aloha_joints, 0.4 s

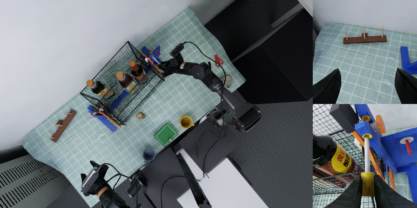R joints -1 85 -65 41 34 -23, 413 -204 230, 64 39 -66, 12 -90 -42, 15. L joints 12 43 -47 3 42 -3, 238 359 300, 79 25 -56, 27 -96 -5, 60. Camera 252 -44 1085, 3 -2 -100, -63 -78 0
[0.216, 0.743, -0.823, 0.045, 0.740, -0.052, 0.60, -0.016, 1.486, -1.130, 0.724, 0.601, -0.405, 0.15]

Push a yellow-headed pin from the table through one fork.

[0.216, 0.743, -0.823, 0.045, 0.740, -0.052, 0.60, -0.010, 1.539, -1.190, 0.716, 0.586, -0.389, 0.10]
